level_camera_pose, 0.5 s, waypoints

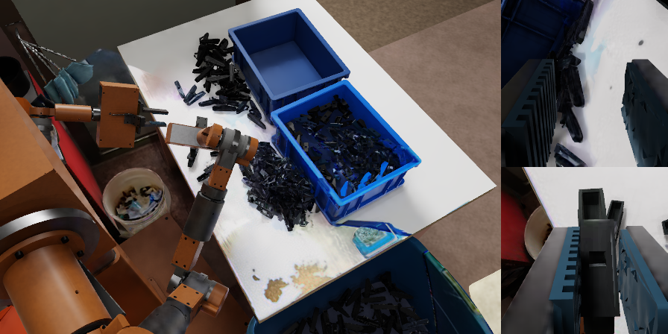R -145 847 592, -26 81 53, 95 30 1, 13. L -240 845 665, 86 43 27, -19 76 -62, 25. Camera 988, 0 86 52, 100 0 0
R464712398474581553595530501013 L440711416586543527481576438025

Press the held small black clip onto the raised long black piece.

R465714405477582553597521509006 L440711416586543527482576438025
